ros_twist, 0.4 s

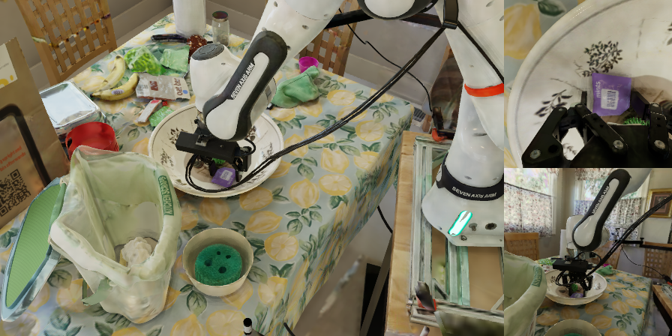R 525 -27 22, -10 3 -99, 98 -15 -10, 66. Camera 278 833 977, 14 -68 -72, -98 -22 1

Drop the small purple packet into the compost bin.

twist: {linear: {x: 0.002, y: -0.001, z: -0.001}, angular: {x: 0.00, y: -0.01, z: 0.00}}
gripper: {position: 0.064}
